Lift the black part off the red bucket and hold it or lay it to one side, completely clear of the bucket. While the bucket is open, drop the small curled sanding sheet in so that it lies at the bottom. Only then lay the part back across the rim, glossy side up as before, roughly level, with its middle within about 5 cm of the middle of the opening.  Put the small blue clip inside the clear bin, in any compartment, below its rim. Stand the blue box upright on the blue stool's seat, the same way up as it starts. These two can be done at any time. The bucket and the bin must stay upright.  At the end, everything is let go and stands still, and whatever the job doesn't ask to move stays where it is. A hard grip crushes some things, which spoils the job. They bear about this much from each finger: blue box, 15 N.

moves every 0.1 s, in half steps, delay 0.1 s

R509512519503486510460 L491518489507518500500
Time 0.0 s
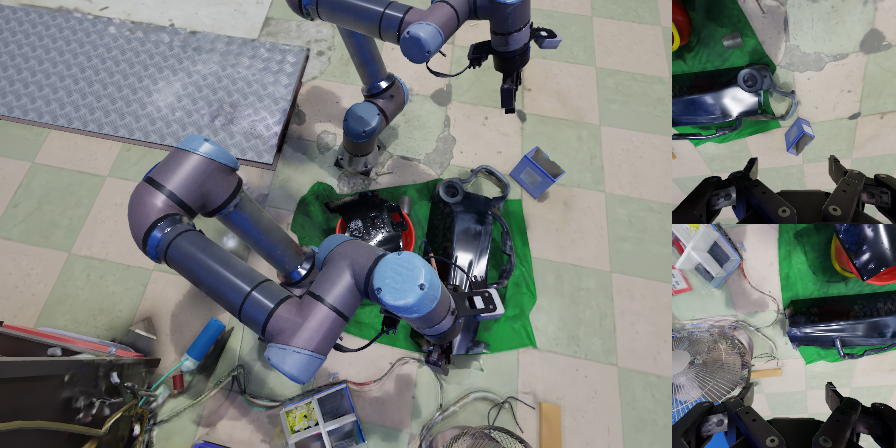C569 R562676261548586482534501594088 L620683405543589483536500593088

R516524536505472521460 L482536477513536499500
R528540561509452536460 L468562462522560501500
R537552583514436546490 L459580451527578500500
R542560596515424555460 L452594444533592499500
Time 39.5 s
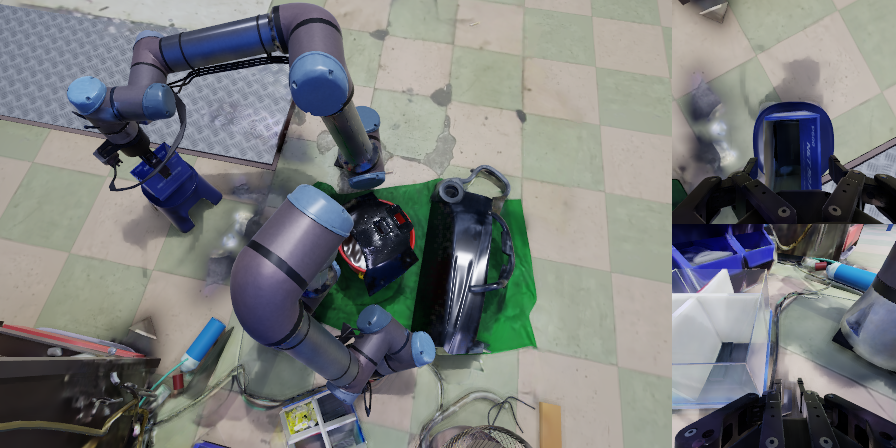C569 R504779241435573479469500595021 L375725384501600500424501565088

L501350498
L501354498
L503390500
L503424500
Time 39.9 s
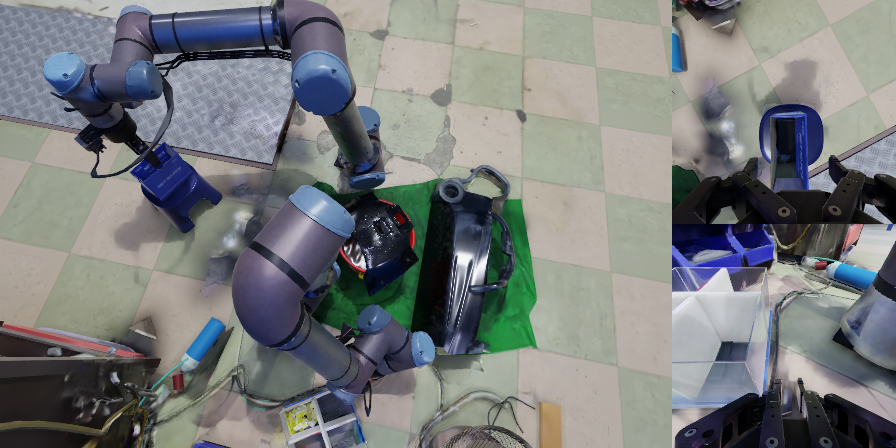C569 R504780241435573479469500595021 L375709384501600500424501565088

L503454500
L503474500
L501484498
L500488500
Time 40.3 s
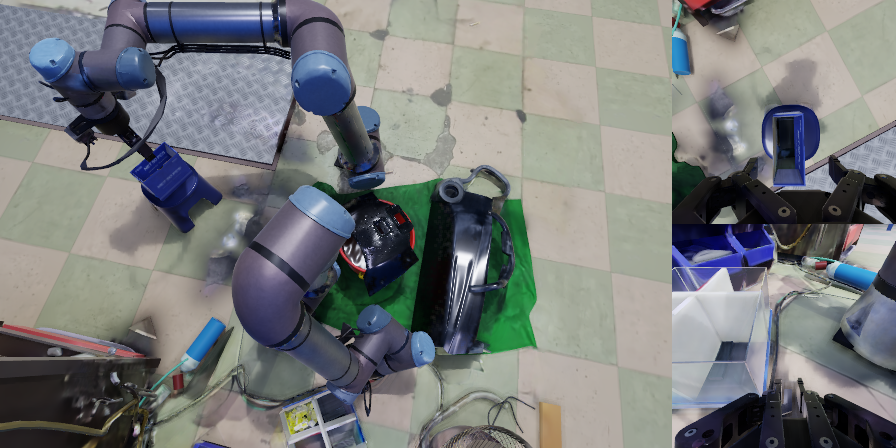C569 R504780241435573479469500595021 L375702384501600500424501565088

L500492500
L500494500
hold
hold
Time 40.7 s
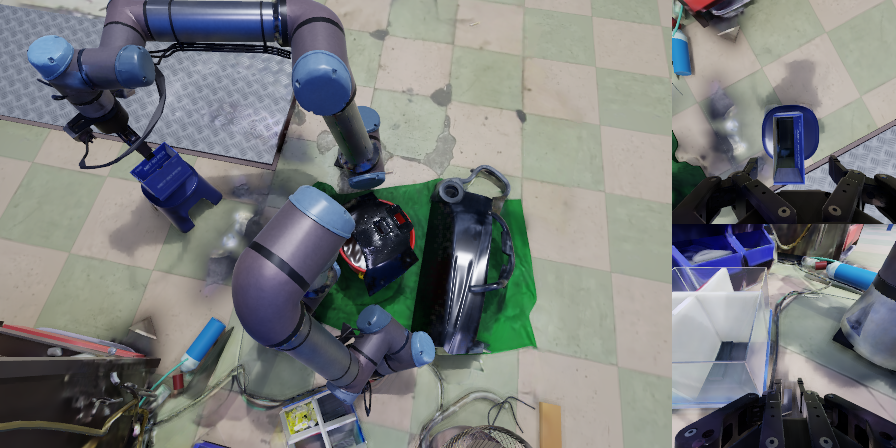C569 R504780241435573479469500595021 L375701384501600500424501565088

hold
hold
hold
R500500500500500500487
R500500500500500500487
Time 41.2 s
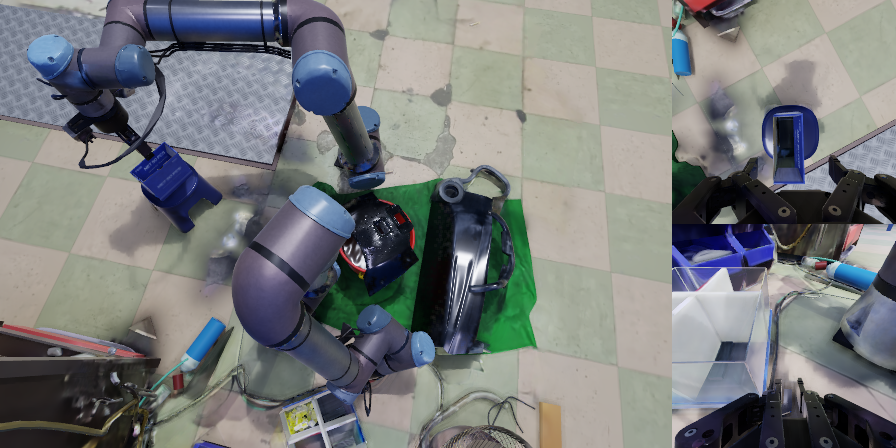C569 R504780241435573479469500595021 L375701384501600500424501565088

R500500500500500500487
hold
R504498501498500499494
R509498504
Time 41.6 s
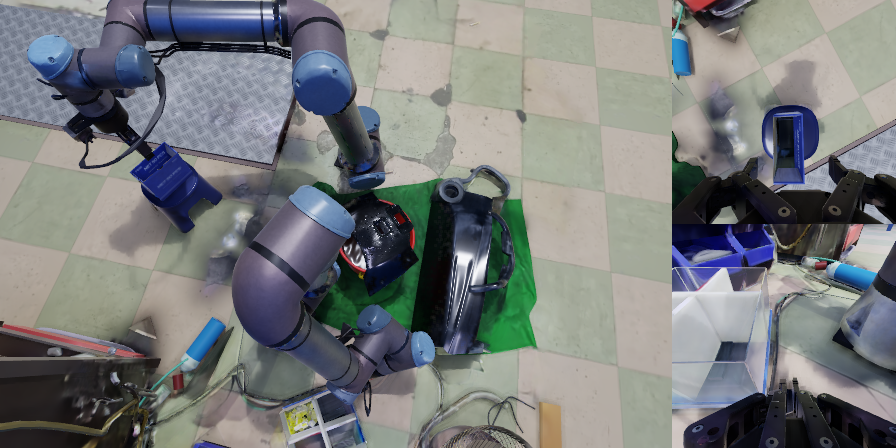C569 R504780241435573479469500595009 L375701384501600500424501565088

R521498508501500496500
R531498512503500492500
R540500516504500488500
R546500518504500488500
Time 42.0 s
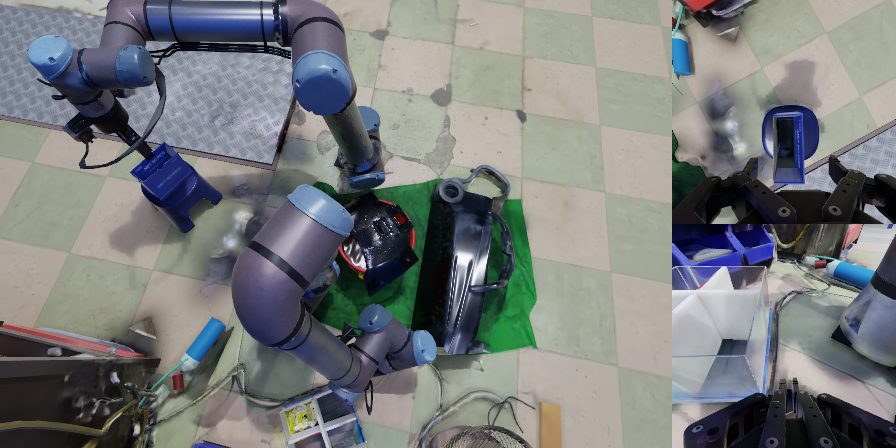C569 R506780242436574480469500595009 L375701384501600500424501565088

R546500518504500488500
R546500518504500488500
R538500515503500490500
R531500512501500491500
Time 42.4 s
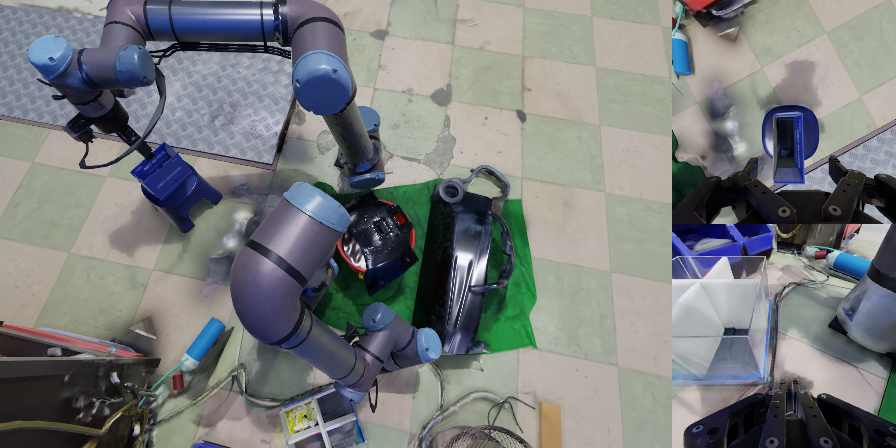C569 R511780244440578481469500595009 L375701384501600500424501565088

R521500508502500494500
R514500505
R508500503
R504498501
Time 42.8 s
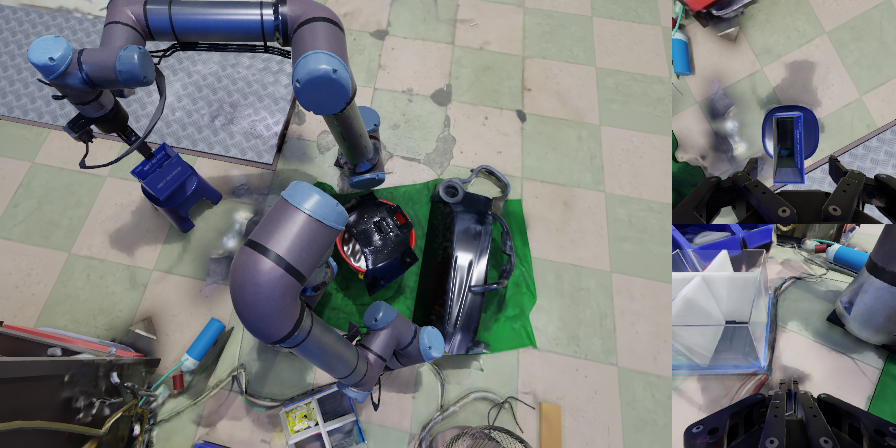C569 R514780245442579481469500595009 L375701384501600500424501565088

hold
hold
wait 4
R500500500500500500513
R500500500500500500513
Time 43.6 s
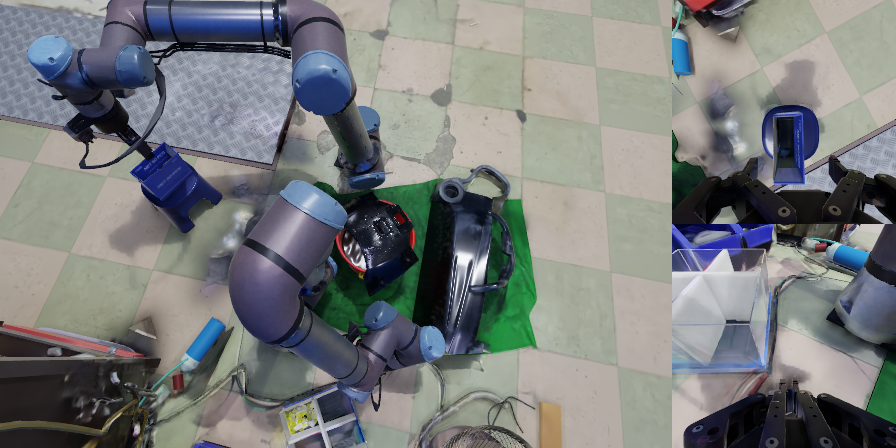C569 R514779245443580482469500595009 L375701384501600500424501565088

R500498500502500494513
R500494500505500486513
R500494500511500466506
R499492502516500450500
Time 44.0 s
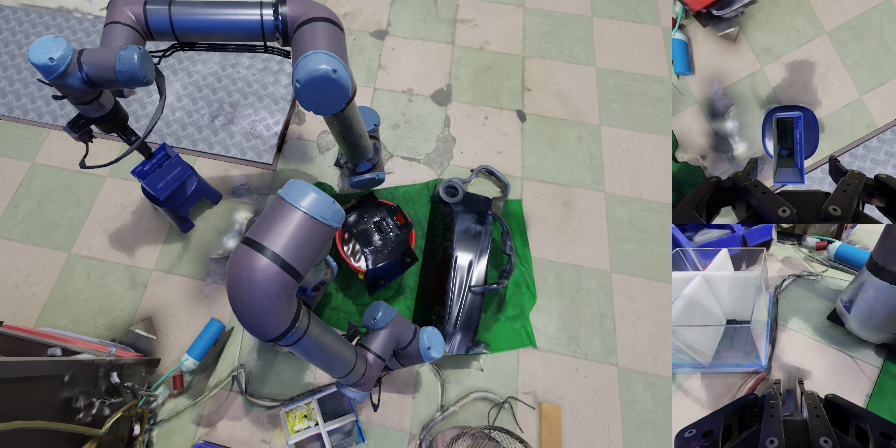C569 R514779245445581482469500595022 L375701384501600500424501565088

R502496501520500433500
R503498502523500423500
R504502501524500421500
R506504502523500423500
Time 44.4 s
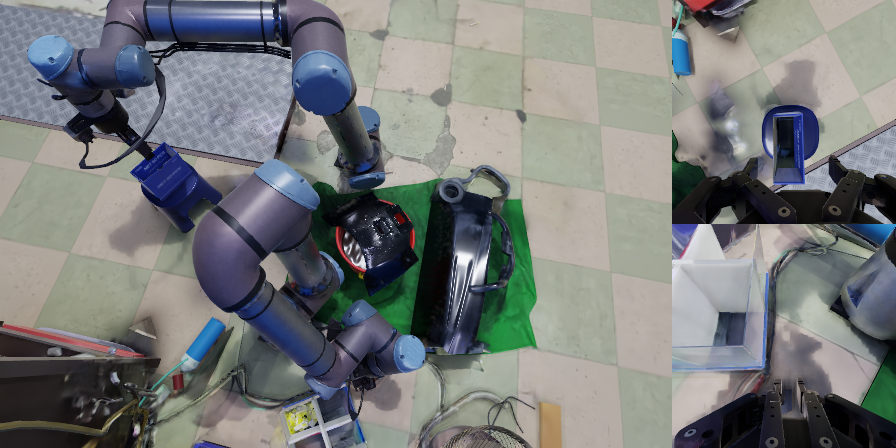C569 R514778246466594490470499595022 L375701384501600500424501565088

R507506500518500437500
R507506500513500450500
R506506499507500466500
R503504500504500481500
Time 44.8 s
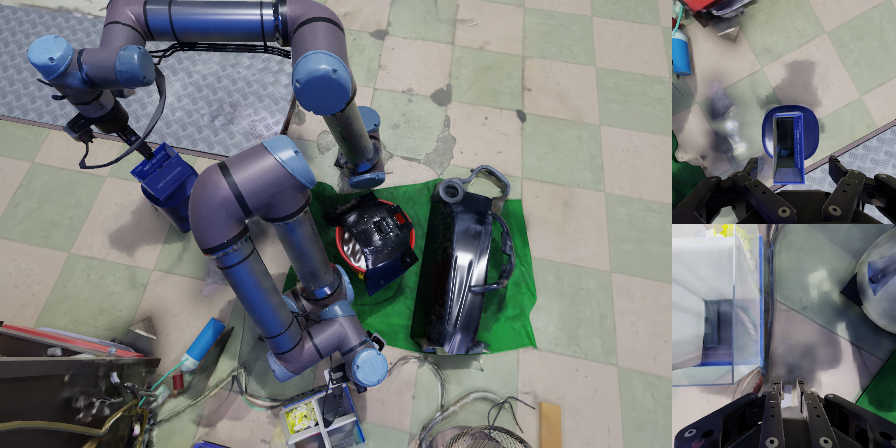C569 R515779246493600499470499595022 L375701384501600500424501565088

R503504500503500490500
hold
hold
hold
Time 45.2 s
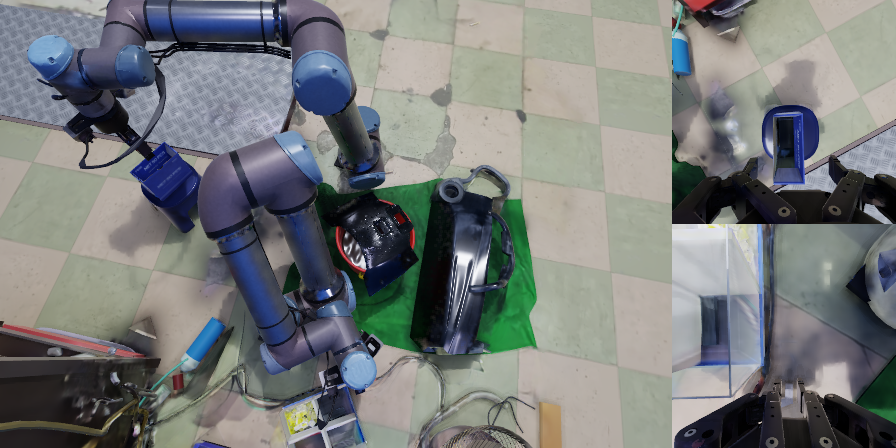C569 R515779246500600500469500595022 L375701384501600500424501565088

hold
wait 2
R502504501
R503508502
R503512500
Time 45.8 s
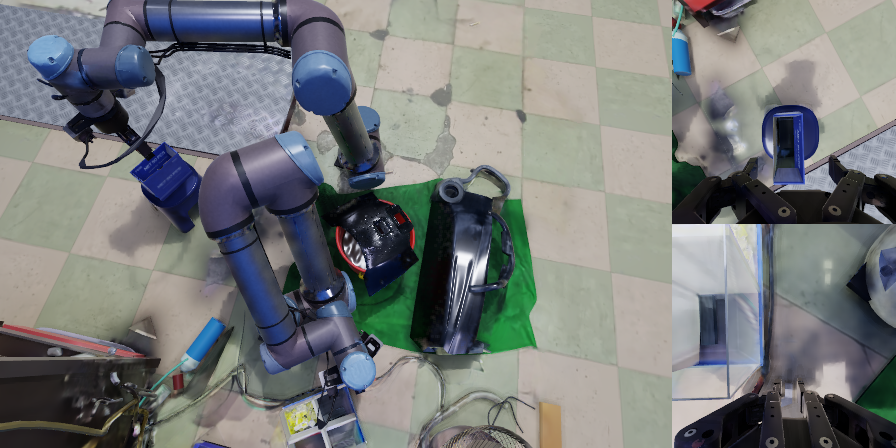C569 R515779246500600500469500595022 L375701384501600500424501565088

R502514501
R502512501
R500512500
R500508500
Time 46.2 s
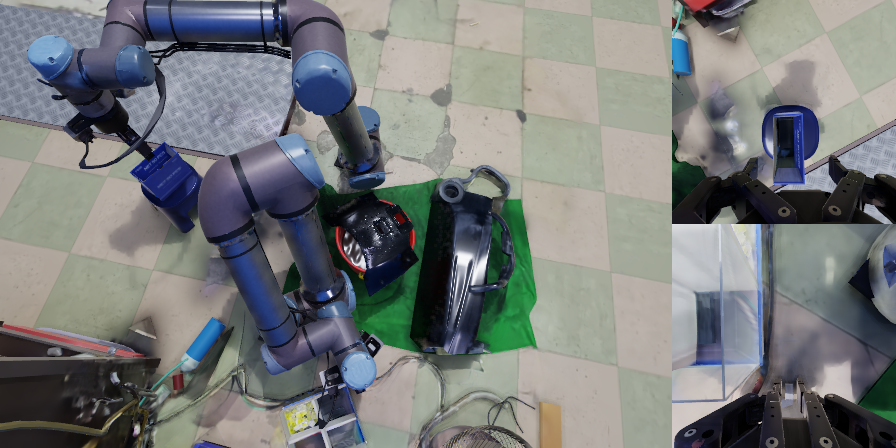C569 R515781246500600500469500595022 L375701384501600500424501565088

R500504500
hold
hold
hold
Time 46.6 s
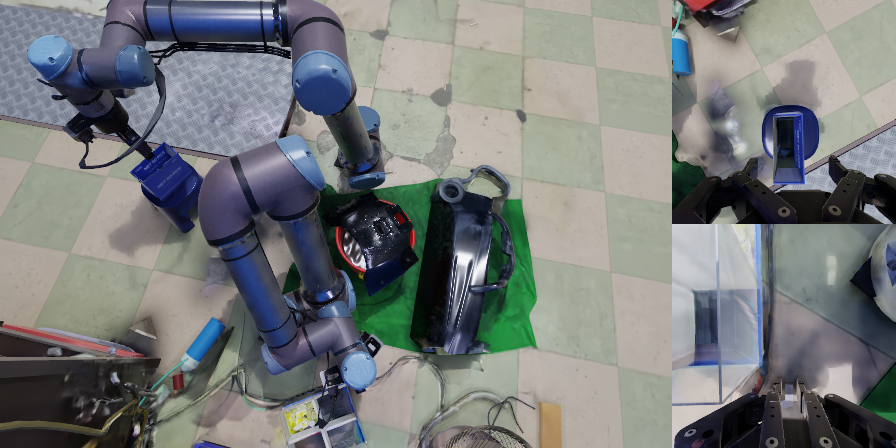C569 R515782246500600500469500595022 L375701384501600500424501565088

hold
R500498500
hold
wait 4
R500498497498500499486
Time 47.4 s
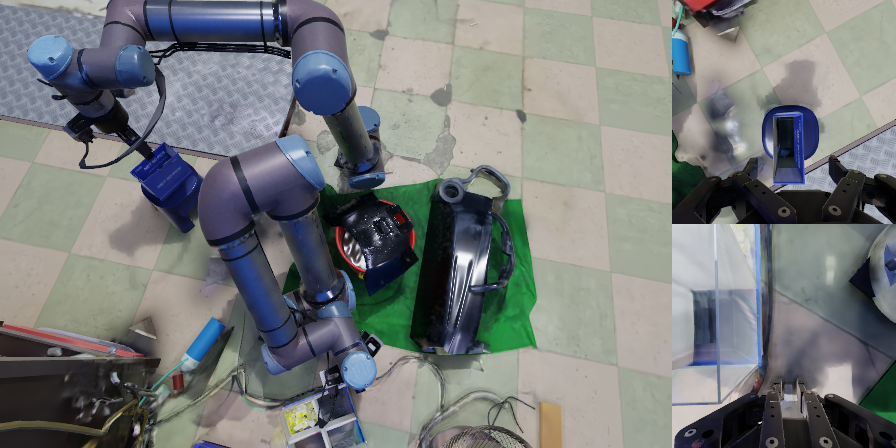C569 R515781246500600500469500595022 L375701384501600500424501565088

R498498499498500499486
R498498499500500500486
hold
R500486503500500500494
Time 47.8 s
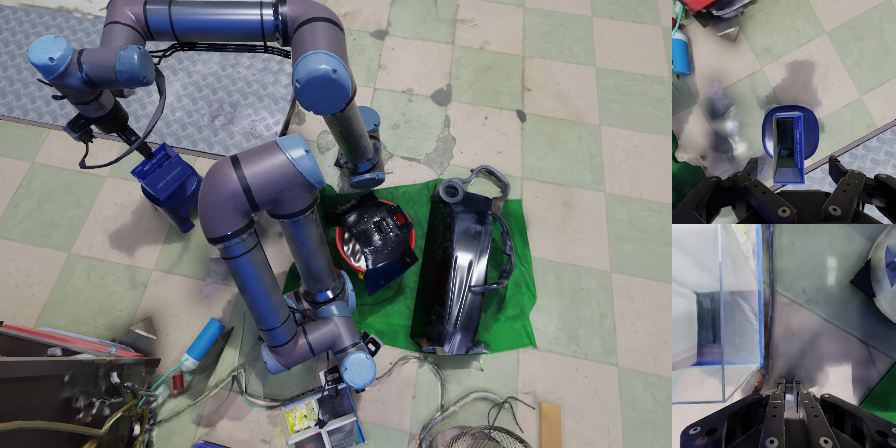C569 R515781246500600500470500595011 L375701384501600500424501565088

R502472501
R504434501500506500500
R506398502500510500500
R506368502500524500500
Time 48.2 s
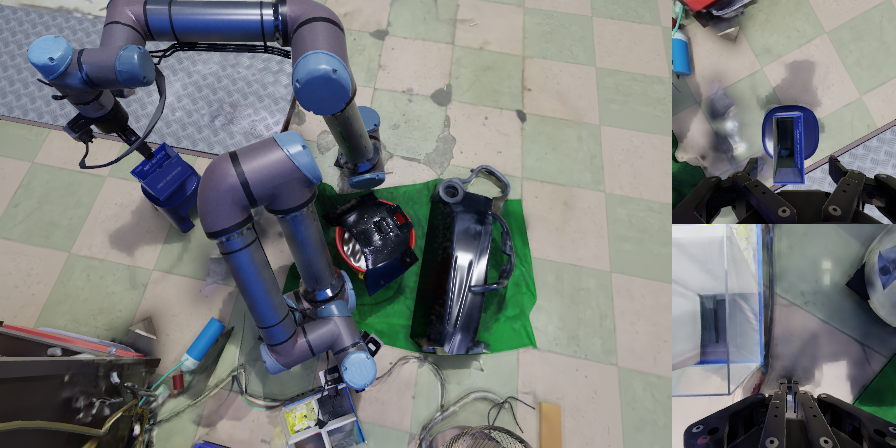C569 R515778246500600500470500595009 L375701384501600500424501565088

R505348503500536500500
R499346494500558500500
R492348487500574500500
R475384455500590500500
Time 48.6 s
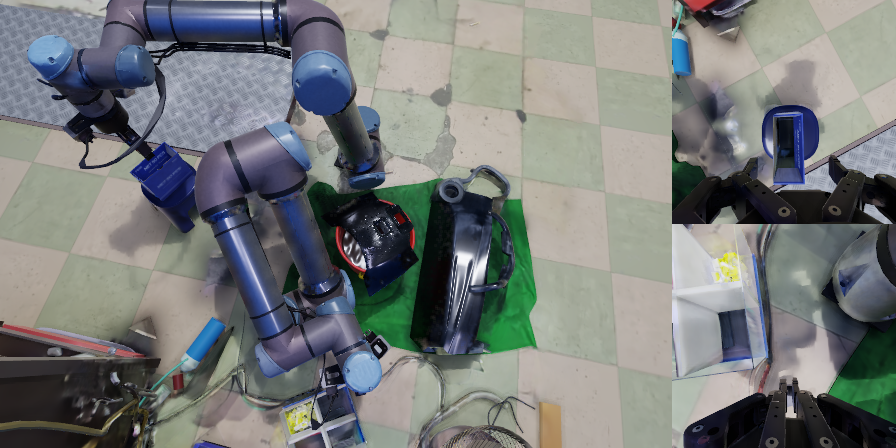C569 R516761245500600500484500599009 L375701384501600500424501565088

R459418427500600500500
R444456399500606500500
R432482381500608500500
R432500378500602500500
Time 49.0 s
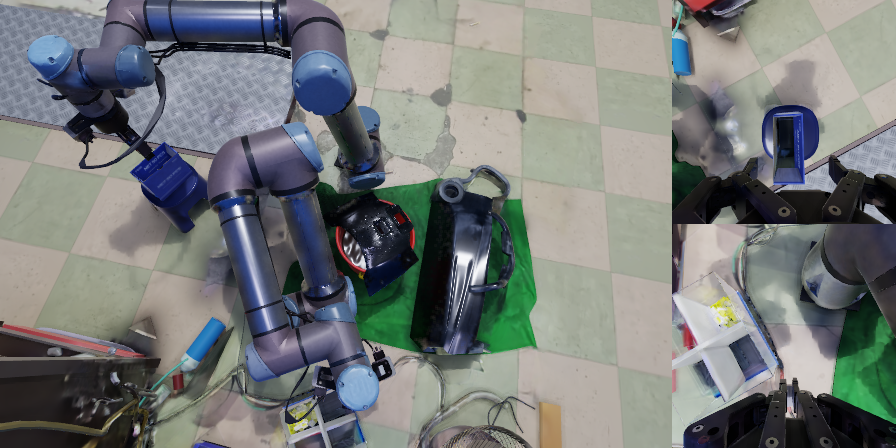C569 R512750238500600500523500597009 L375701384501600500424501565088

R432508381500594500500
R450508411498568499500
R467506440498546499500
R481502467498526499500
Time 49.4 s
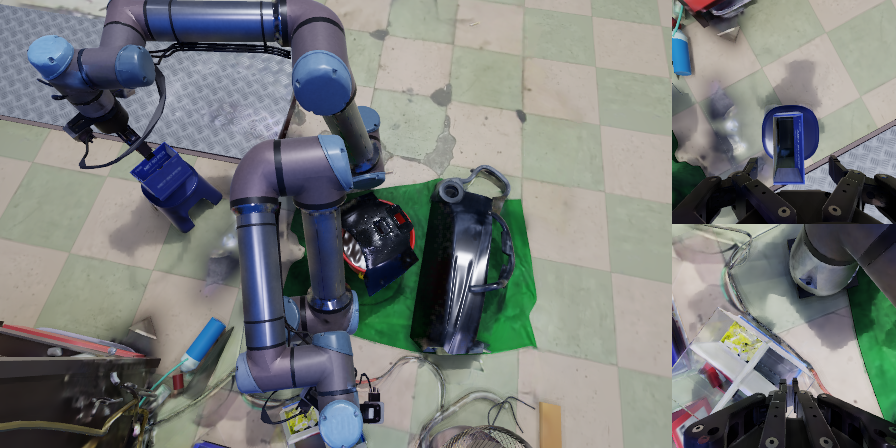C569 R504750225500600500558500581009 L375701384501600500424501565088

R490500483500512500500
R496500492500506500500
R499500494
hold
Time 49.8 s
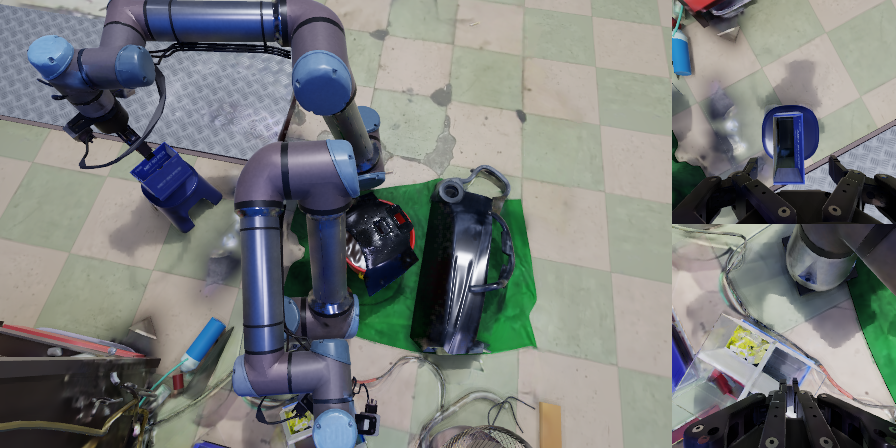C569 R502751222500600500564500576009 L375701384501600500424501565088

hold
hold
hold
hold
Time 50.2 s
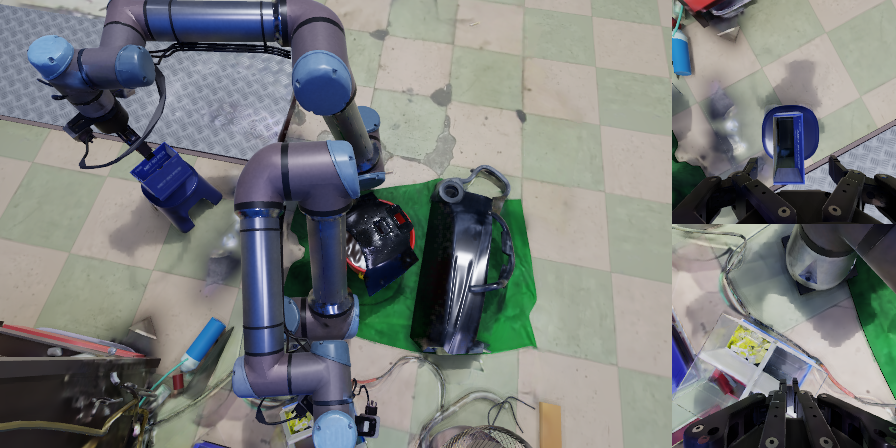C569 R503751221500600500565500576009 L375701384501600500424501565088

hold
R502528501
R503558500
R502586501
R502604501
R500598503
R500586503
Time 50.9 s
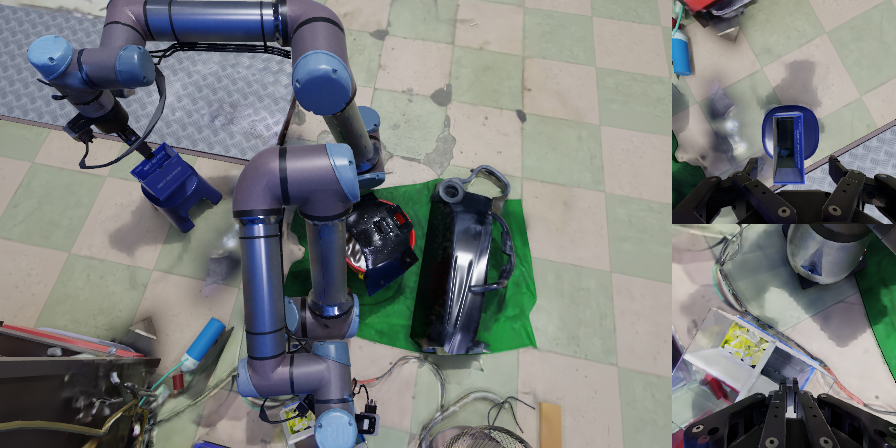C569 R503759221500600500565500576009 L375701384501600500424501565088

R499562502
R499540502
R499522502
R499512502
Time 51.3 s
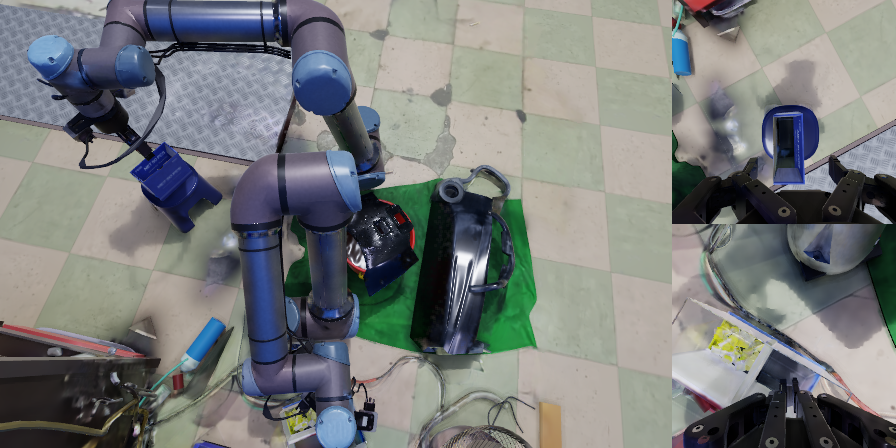C569 R503767221500600500565500576009 L375701384501600500424501565088

R499506502
hold
hold
hold
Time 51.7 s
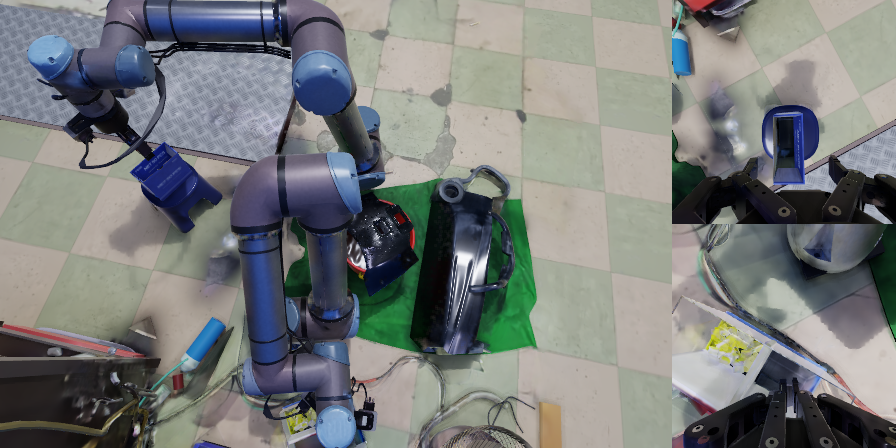C569 R503768221500600500565500576009 L375701384501600500424501565088

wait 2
R500498500500500500507
R500498500500500500507
R500488500500500500507
R501478498500500500507
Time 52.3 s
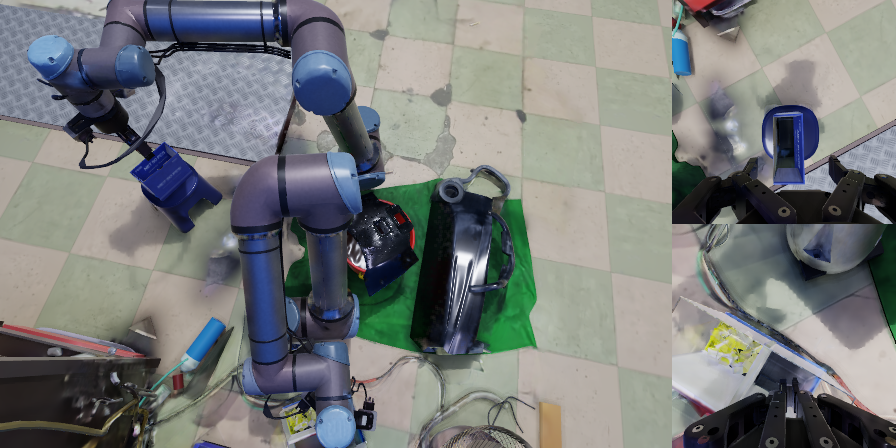C569 R503768221500600500565500576010 L375701384501600500424501565088

R501442498
R500412500
R513376489
R525352478
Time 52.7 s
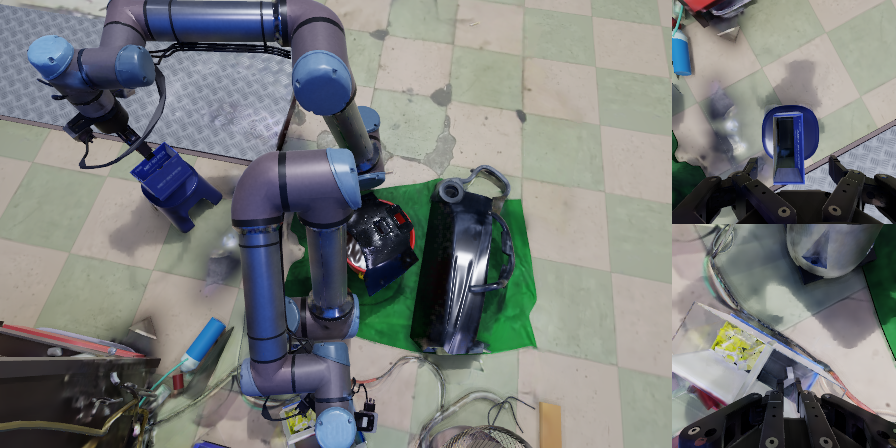C569 R503763221500600500565500576016 L375701384501600500424501565088

R543358464
R557372454
R548410463
R536444474
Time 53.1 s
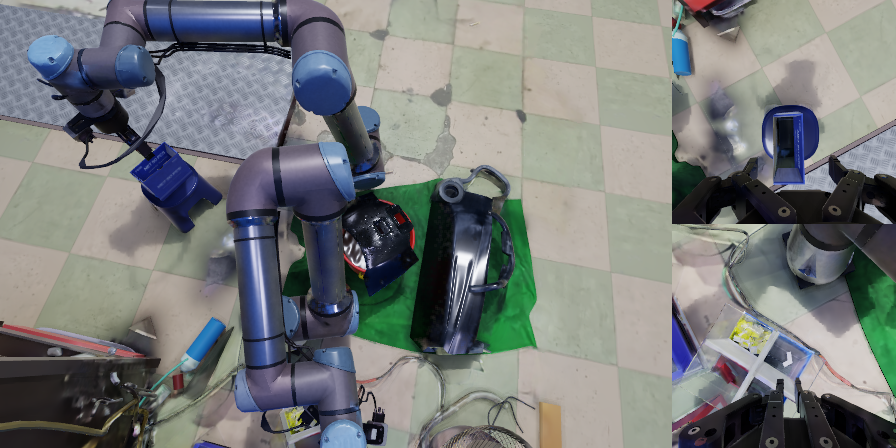C569 R507746217500600500565500576016 L375701384501600500424501565088

R520470485
R510486493
R505494496
hold
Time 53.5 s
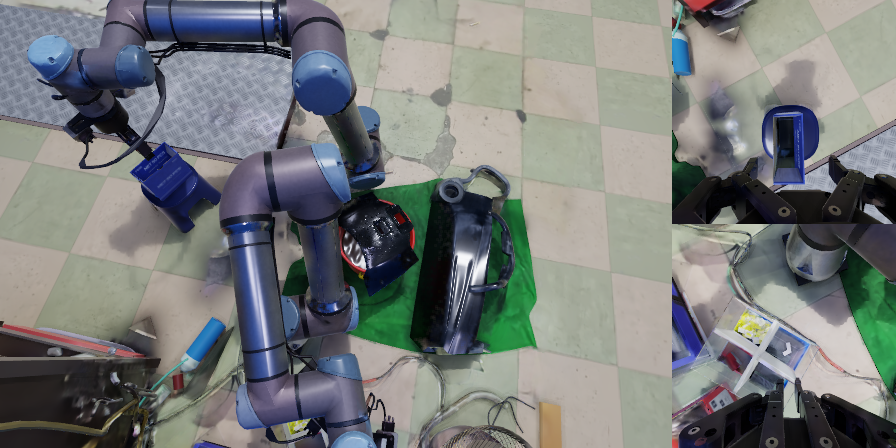C569 R510741215500600500565500576016 L375701384501600500424501565088

hold
hold
hold
hold
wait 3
